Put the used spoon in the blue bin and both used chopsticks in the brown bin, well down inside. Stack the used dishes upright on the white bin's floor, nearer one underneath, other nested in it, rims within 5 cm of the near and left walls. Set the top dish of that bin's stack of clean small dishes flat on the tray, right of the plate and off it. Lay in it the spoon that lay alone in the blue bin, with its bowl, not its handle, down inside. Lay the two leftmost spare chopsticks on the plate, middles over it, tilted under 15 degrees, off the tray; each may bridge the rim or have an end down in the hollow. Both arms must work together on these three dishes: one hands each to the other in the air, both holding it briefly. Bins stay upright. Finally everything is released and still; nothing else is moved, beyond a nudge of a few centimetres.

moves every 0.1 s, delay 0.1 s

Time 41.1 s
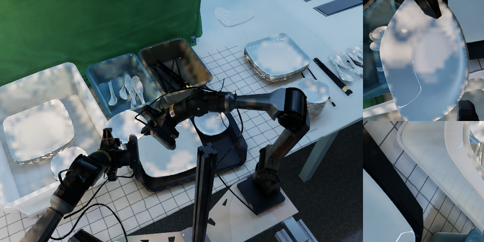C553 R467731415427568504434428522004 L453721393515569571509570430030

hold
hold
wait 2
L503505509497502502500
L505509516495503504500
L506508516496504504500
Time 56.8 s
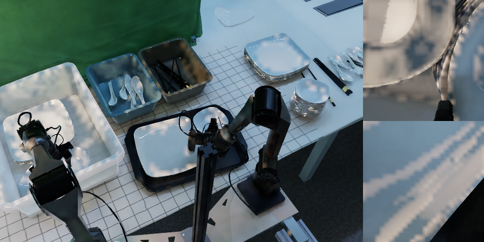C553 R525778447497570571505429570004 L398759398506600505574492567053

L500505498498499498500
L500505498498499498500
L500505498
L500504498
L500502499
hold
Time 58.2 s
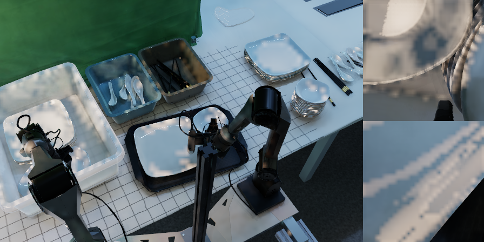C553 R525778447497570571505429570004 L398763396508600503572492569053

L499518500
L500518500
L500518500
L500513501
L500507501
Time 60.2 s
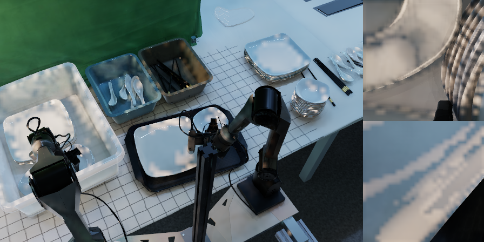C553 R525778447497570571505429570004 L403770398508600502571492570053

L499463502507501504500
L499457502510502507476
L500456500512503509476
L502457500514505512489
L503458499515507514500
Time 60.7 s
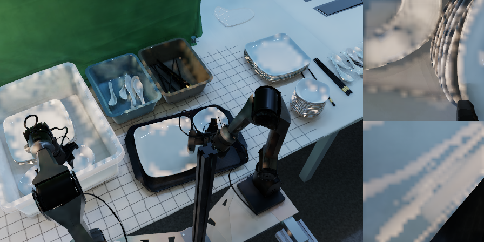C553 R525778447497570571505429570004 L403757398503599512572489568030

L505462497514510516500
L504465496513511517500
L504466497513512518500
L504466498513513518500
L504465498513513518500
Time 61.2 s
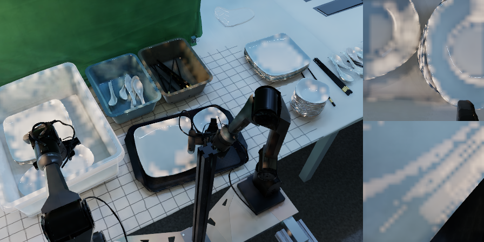C553 R525778447497570571505429570004 L405741397487594532581491558030

L504465498513513518500
L502476499509509513500
L500487500505506509500
L499495500502504505500
L499498500501503504500
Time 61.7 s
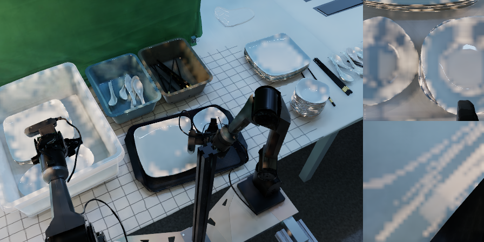C553 R525778447497570571505429570004 L406732396478587544587498549030

L499498500502503504500
L499498500502502503500
L499497501501502503500
L500498501
hold
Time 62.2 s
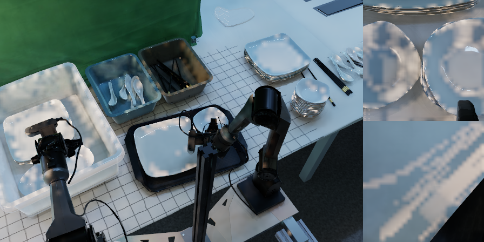C553 R525778447497570571505429570004 L406731396476586546588499547030

hold
hold
hold
hold
L493509501496506500514
L486517503491512501514
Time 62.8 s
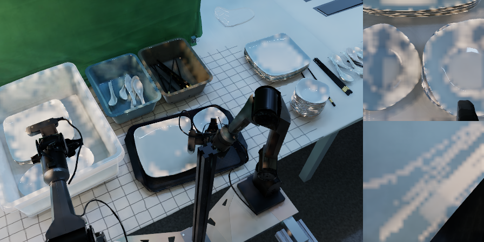C553 R525778447497570571505429570004 L406731396476586546589501545034

L480525504487517501506
L479528505486518500500
L478527505487519499500
L478526504488519499500
L477527503488520498500
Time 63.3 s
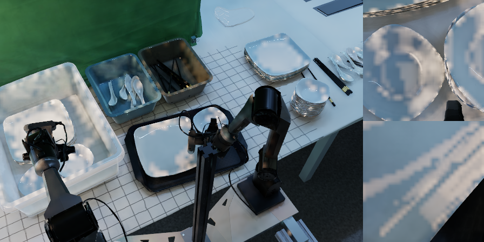C553 R525778447497570571505429570004 L398741397483592536597509523043

L477528501487520498500
L477529500487520498500
L477529499487520497500
L477529498488520497500
L477529498488521496500
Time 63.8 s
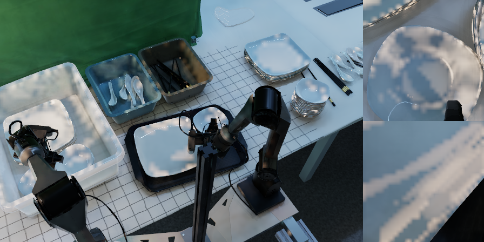C553 R525778447497570571505429570004 L388752397492597522599510492043

L477530497488521496500
L477530496488520496500
L480530495489519497500
L481530494490517497500
L486530494492513497500
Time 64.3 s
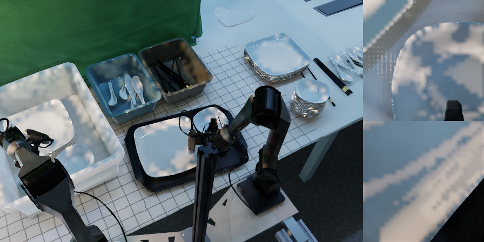C553 R525778447497570571505429570004 L378764398499599510593505463043

L489529495493510497500
L493528497496506498500
L495528498498503499500
L496528498
L499530496
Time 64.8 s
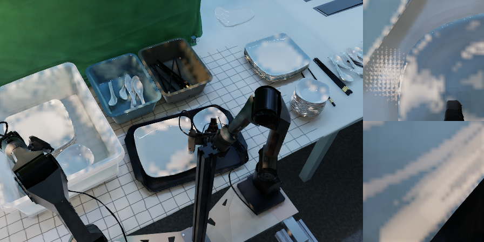C553 R525778447497570571505429570004 L375775397501600504588501452043

L500522495
L501513495
L498507497
L496505498498499498500
L494505499
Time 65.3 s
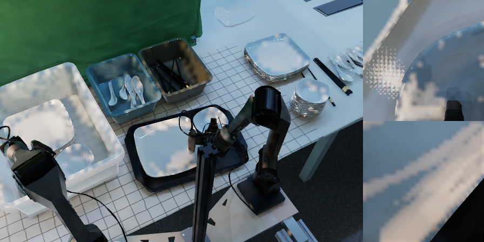C553 R525778447497570571505429570004 L375780397501600504587501452043

L492503501
L491503501
L492503500
L495503498498499497500
L497503496498499497500
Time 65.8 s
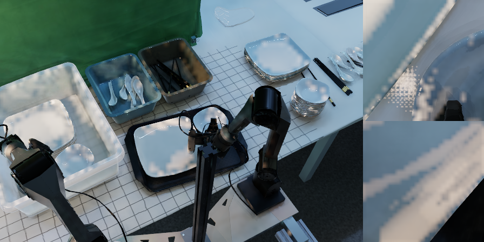C553 R525778447497570571505429570004 L371780399500600505588502452043

L500491495498499498500
L502479494
L506468494500496498486
L509460495502494498486
L515460496505488498493
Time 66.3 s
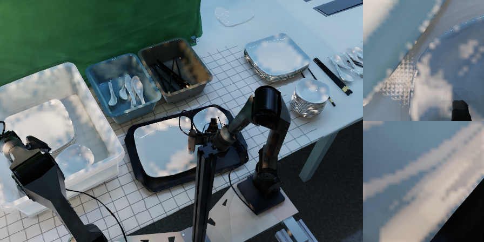C553 R525778447497570571505429570004 L372774399500600504588502452033

L521462497507483498500
L526466499510479497500
L531470498511477496500
L533472499511477496500
L533473500512477496500
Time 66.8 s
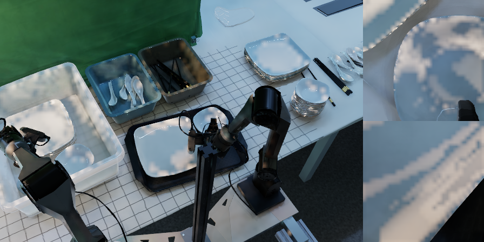C553 R525778447497570571505429570004 L379758398496599515596508474030

L531473500513477497500
L530472500514477497500
L529472500514477496500
L529472499514477496500
L528473499515477496500
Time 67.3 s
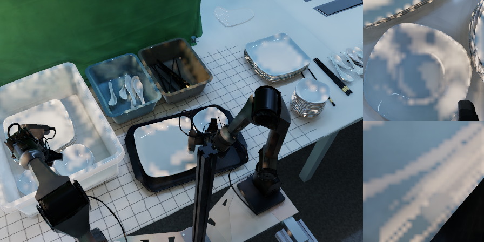C553 R525778447497570571505429570004 L390746397490595531599509505030

L527473498515477496500
L525473496515478496500
L523474495514479496500
L515484496509485497500
L507493498505491498500
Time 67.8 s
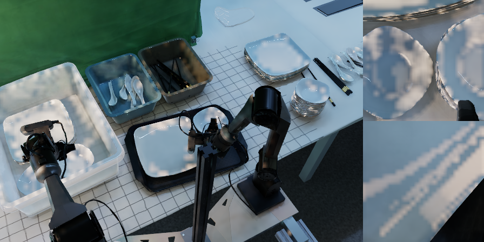C553 R525778447497570571505429570004 L401734396481587545594502535030

L501500499501496498500
hold
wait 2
R498485498500497500498 L508496498501506503500
R496471496500494499498 L516491497503514507500
R492461494501488499498 L523487496504520510500
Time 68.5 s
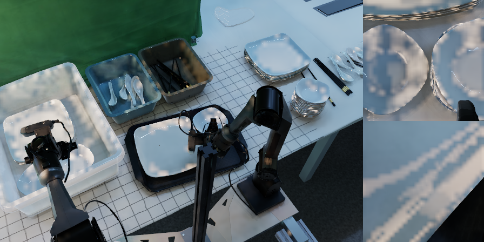C553 R524778446495572569502431572004 L403732395480586548593502537030

R491454495505485499498 L525486497505523512500
R490451497508482499498 L526485498505523511500
R490451497508482498498 L526486499505522511500
R490451496508482498498 L527486499506522511500
R491453495508482498498 L527486498506522511500
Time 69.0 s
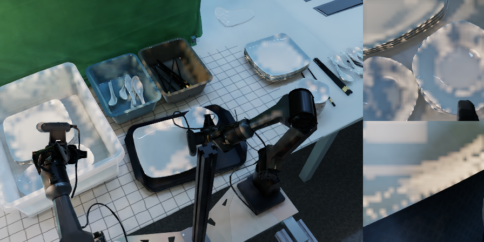C553 R517765439475574563481433572004 L412727393482579558598516509030

R493455494508482498498 L527486498506523511500
R494456494508483499498 L527486498505523511500
R494457492507483499498 L528486498505523510500
R494458491506483499498 L528486497505522510500
R494459490506483499498 L528487496505522510500
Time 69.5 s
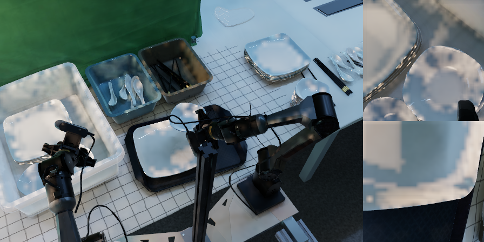C553 R510750433456571555458430557004 L422721392489572569593532481030

R494461489506483499498 L528488495505522510500
R494461487506482499498 L528489494505523511500
R494462486505482499498 L529490494504523511500
R494462485505481499498 L529490494504523510500
R495463483505481500498 L528490493504522510500
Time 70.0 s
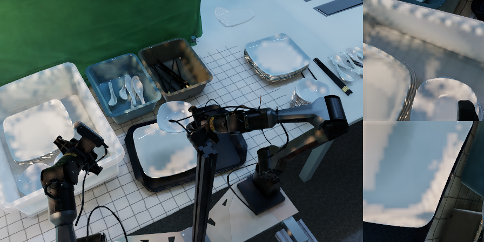C553 R503737425441569543442427537004 L432715390500564577576550458030

R495463482505481500498 L528489494505522510500
R495464482505481500498 L529487494506522510500
R495464481505481500498 L528486493506522510500
R496465480505480500498 L528485493506523510500
R496466480504480500498 L527485493506523511500
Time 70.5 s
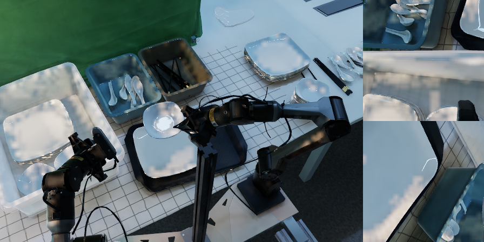C553 R497724415429565525435425511004 L441712388513560579553563443030

R497468479504480499498 L528485493507523511500
R497470478504480498498 L528486493507523510500
R497473478503480497498 L527486493507523510500
R502484485502487497498 L527486493507523511500
R507493492500493496498 L528487492506523511500
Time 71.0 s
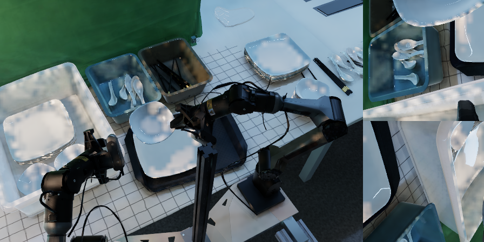C553 R491710406421561507439422486004 L451707386528557578522575437030

R510499498499499496498 L528489493505522510500
R510501500498501496498 L525491495505521511500
R510500500498501496498 L522494497505520510500
R510500500498501496498 L520495498504518509500
R509500500498501497498 L518496498503516508500
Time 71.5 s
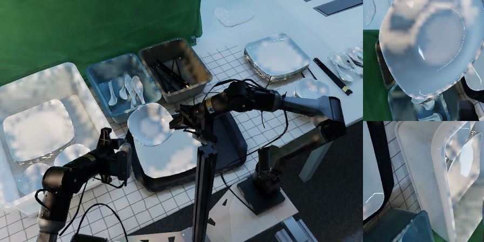C553 R491709405422562504438423482004 L460703383542555572493582443030

R506500499 L517498499502512505500
R504499499 L515500501501509503500
R503498500 L512500503501507503500
R501498500 L510500505501506503500
L510499506502506503500
